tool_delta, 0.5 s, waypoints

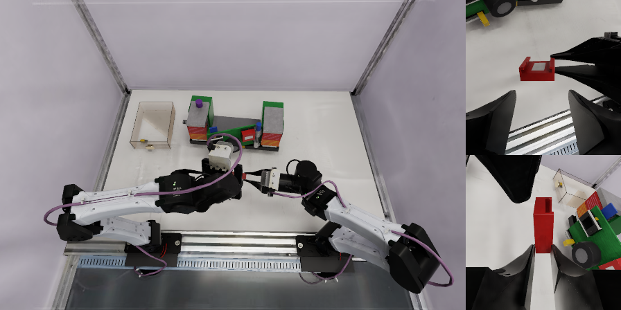R 45 758 352, -98 9 20, 13 -48 87, 20. L -9 703 319, 39 54 74, 92 -23 -31, 64. Camera 956, 0 87 50, 100 1 0

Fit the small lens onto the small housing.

R516510497495507495480 L504500497499501499501
